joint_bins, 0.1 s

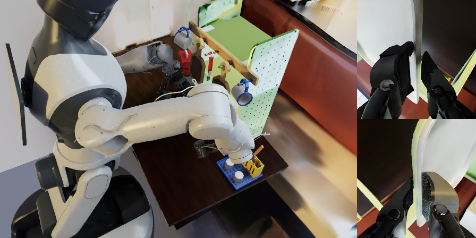R joints 38 -60 -87 -94 -97 36 -20, 437 -185 158, 21 73 -65, -4 68 74, 9. L joints 62 -74 -65 -101 -150 -37 70, 442 37 156, 29 -60 -75, -5 77 -63, 6. Camera -40 -735 1077, 31 57 -76, 88 -47 0

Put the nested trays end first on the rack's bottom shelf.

126 128 129 130 129 128 127 0 126 129 130 130 125 128 126 0
